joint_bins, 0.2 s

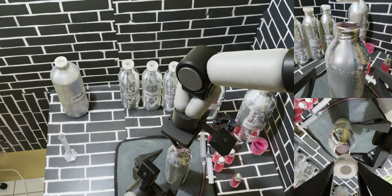R joints -95 27 -98 -95 -77 -58 -5, 347 -54 249, -2 1 -100, -80 60 2, 33. L joints 21 44 -40 -121 5 -14 -1, 335 -36 137, 69 -72 -6, -72 -69 1, 84. Camera 21 33 904, 56 -1 -83, -2 -100 0

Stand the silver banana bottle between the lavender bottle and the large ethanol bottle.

131 126 128 130 127 129 127 57 125 119 127 134 127 131 126 241
